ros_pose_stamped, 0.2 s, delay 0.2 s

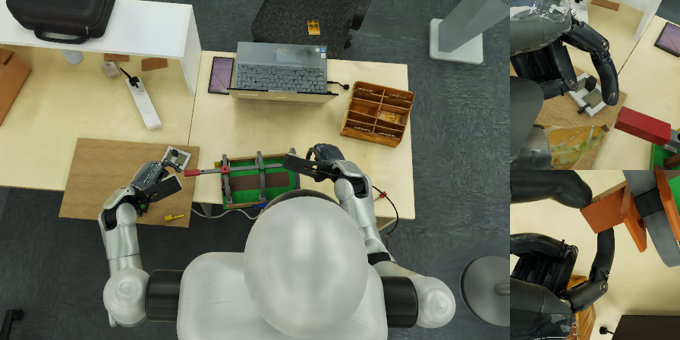R 408 -109 136, -4 35 -93, 99 10 0, 20, tips 29 114 123, 18 142 135, 2 107 74, -19 110 78, -39 109 74. L 346 286 187, 8 -69 -72, -99 -13 1, 22, tips 55 -114 113, 57 -143 128, 28 -105 67, 7 -114 72, -12 -119 68. Camera -21 46 1323, 33 1 -94, 3 -100 0
right_pose: {position: {x: 0.4078, y: -0.1095, z: 0.1364}, orientation: {x: -0.659, y: -0.730, z: -0.121, w: 0.135}}
right_gripper: {position: 0.0202}
right_thumb: {thumb_x: 0.0287, thumb_y: 0.1136, thumb_z: 0.1229}
right_index: {index_x: 0.0180, index_y: 0.1421, index_z: 0.1350}
right_middle: {middle_x: 0.0020, middle_y: 0.1072, middle_z: 0.0741}
right_ring: {ring_x: -0.0195, ring_y: 0.1101, ring_z: 0.0776}
right_little: {little_x: -0.0395, little_y: 0.1087, little_z: 0.0743}
left_pose: {position: {x: 0.3463, y: 0.2863, z: 0.1865}, orientation: {x: 0.697, y: -0.611, z: 0.279, w: 0.251}}
left_gripper: {position: 0.0223}
left_thumb: {thumb_x: 0.0554, thumb_y: -0.1138, thumb_z: 0.1131}
left_index: {index_x: 0.0570, index_y: -0.1430, index_z: 0.1283}
left_middle: {middle_x: 0.0283, middle_y: -0.1049, middle_z: 0.0674}
left_ring: {ring_x: 0.0072, ring_y: -0.1140, ring_z: 0.0718}
left_little: {little_x: -0.0125, little_y: -0.1192, little_z: 0.0679}

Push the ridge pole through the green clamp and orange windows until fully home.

right_pose: {position: {x: 0.4077, y: -0.1095, z: 0.1363}, orientation: {x: -0.659, y: -0.730, z: -0.121, w: 0.135}}
right_gripper: {position: 0.0000}
right_thumb: {thumb_x: 0.0284, thumb_y: 0.1129, thumb_z: 0.1235}
right_index: {index_x: 0.0180, index_y: 0.1412, index_z: 0.1347}
left_pose: {position: {x: 0.3604, y: 0.2805, z: 0.1773}, orientation: {x: 0.692, y: -0.615, z: 0.283, w: 0.250}}
left_gripper: {position: 0.0283}
left_thumb: {thumb_x: 0.0554, thumb_y: -0.1141, thumb_z: 0.1129}
left_index: {index_x: 0.0568, index_y: -0.1425, index_z: 0.1282}
